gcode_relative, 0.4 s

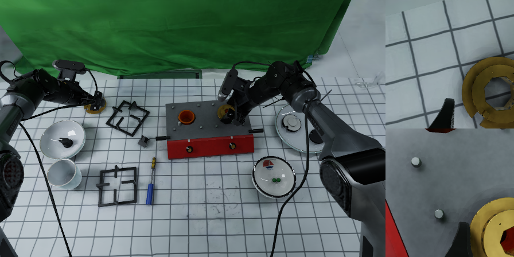R 496 -83 58, 15 45 -88, 94 -33 0, 60. L 534 345 56, 46 -11 -88, -22 -97 0, 88. Camera 89 18 676, 49 1 -87, 1 -100 0

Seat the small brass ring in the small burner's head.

T1 G91 G1 X-0.1 Y0.2 Z-0.9 A-0.1 B0.1 C0.2 S76.2
T2 G91 G1 X0.0 Y0.0 Z0.0 A0.0 B0.0 C0.0 S88.4
